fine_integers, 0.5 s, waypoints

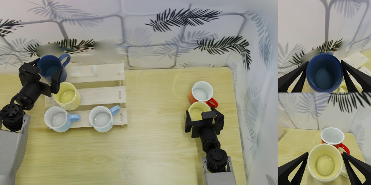R 494 -268 94, 89 8 -44, 9 -100 0, 89. L 638 243 260, 86 -41 -31, -43 -90 1, 81. Camera 252 -27 1292, 26 -2 -96, -5 -100 0
49384,-26783,9394,-26191,-1209,-16364,8939,63829,24273,26038,22910,-5020,16612,8114

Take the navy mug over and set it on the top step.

49391,-26785,9404,-26190,-1215,-16372,9000,63685,23985,25819,22893,-5166,16551,6528
